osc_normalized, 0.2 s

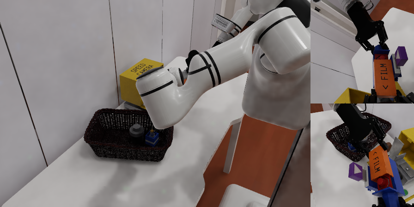R 292 -154 186, 34 54 -77, 89 -44 9, 28. L 333 -35 193, 29 -81 -51, -59 27 -76, 39. Camera -50 783 731, 42 -70 -58, -86 -51 0

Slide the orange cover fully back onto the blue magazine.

[0.004, -0.003, 0.000, 0.000, 0.000, 0.000, 1.00, -0.016, -0.031, 0.000, 0.000, 0.000, 0.000, 1.00]
